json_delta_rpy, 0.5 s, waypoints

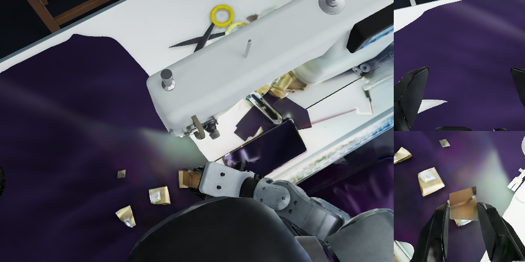R 175 -32 54, 58 57 -58, 71 -71 1, 28. L 347 294 107, 74 -28 -61, -33 -94 4, 82. Camera 108 4 723, 21 -11 -97, -47 -88 0

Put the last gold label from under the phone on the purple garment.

{"right": {"position": {"x": 30.1, "y": 64.1, "z": -0.3}, "rotation": {"roll": 1.2, "pitch": -0.3, "yaw": 2.1}, "grip": 0.00}, "left": {"position": {"x": 0.0, "y": -0.2, "z": 0.2}}}
